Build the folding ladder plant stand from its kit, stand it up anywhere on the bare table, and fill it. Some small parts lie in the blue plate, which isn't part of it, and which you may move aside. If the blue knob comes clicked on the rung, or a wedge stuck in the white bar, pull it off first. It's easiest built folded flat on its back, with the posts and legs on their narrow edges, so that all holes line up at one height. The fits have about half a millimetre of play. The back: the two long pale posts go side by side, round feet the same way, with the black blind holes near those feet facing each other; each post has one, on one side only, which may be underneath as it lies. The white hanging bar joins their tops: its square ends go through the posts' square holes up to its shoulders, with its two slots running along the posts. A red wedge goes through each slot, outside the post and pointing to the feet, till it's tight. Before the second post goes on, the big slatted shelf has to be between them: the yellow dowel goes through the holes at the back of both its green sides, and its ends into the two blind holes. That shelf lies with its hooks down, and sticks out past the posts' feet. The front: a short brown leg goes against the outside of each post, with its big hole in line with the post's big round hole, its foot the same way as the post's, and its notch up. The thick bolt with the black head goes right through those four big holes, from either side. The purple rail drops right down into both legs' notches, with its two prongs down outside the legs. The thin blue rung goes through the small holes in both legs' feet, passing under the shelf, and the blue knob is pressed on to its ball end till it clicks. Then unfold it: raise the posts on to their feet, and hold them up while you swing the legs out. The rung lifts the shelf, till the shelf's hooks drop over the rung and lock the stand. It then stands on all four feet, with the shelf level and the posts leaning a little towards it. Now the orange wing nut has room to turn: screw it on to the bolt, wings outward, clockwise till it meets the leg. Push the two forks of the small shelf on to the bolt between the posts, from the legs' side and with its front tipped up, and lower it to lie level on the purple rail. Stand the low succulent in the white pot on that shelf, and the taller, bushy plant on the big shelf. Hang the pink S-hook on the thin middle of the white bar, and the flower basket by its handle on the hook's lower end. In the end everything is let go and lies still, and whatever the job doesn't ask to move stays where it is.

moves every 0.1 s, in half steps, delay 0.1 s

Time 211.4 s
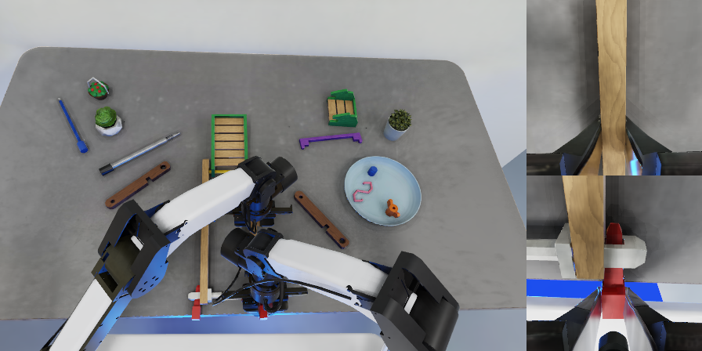C561 R517705282503595470600500510016 L514707331502600502600498503016

R496500502507500501490 L503500490
R498500496 L505500491
R498498493 L504500493
R500498497 L504500495
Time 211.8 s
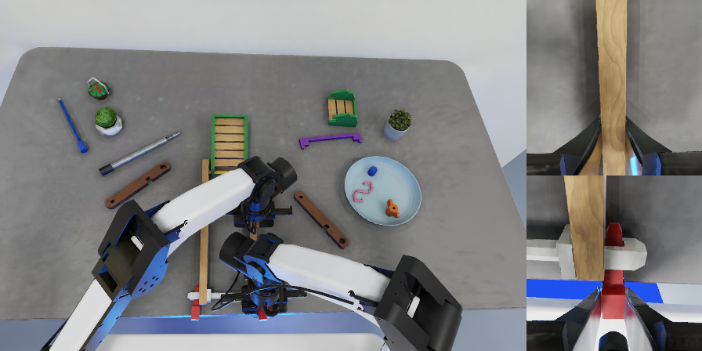C561 R517705281503596473600500510016 L514707330502600501600498503016

L504500498
L504500498
L504500498
L504500498
L504500498
L504500498
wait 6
R498500506502498501490 L503500497497500500490
R497500510503494503490 L504502493
